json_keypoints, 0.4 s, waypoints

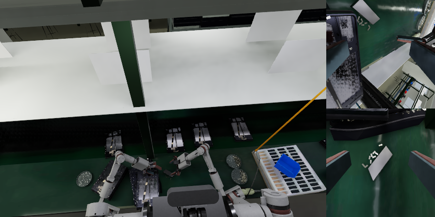R 371 31 103, -2 59 -81, 100 4 0, 78. L 348 129 133, -18 -74 -65, 10 -67 74, 78. Camera -70 75 1355, 63 -2 -78, -6 -100 -3
{"right": {"points": [373.6, -39.9, 200.2, 322.0, 29.0, 103.4, 419.5, 32.7, 103.3]}, "left": {"points": [369.8, 217.8, 210.8, 353.0, 96.3, 168.9, 343.5, 162.1, 96.7]}}

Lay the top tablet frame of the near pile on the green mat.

{"right": {"points": [295.5, 5.6, 200.1, 245.1, 81.8, 108.1, 343.3, 83.6, 108.1]}, "left": {"points": [320.6, 309.2, 205.8, 295.7, 187.7, 168.2, 275.6, 253.3, 97.9]}}
